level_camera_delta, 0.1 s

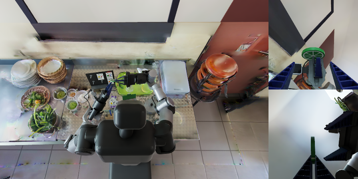R -124 982 593, -99 -10 -13, 1 77 -64, 7. L -161 1010 574, 48 -59 65, 24 -62 -74, 72. Camera 1309, 1 88 47, 100 -2 0

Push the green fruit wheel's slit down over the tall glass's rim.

R500500500500500500494 L512486513500500499501
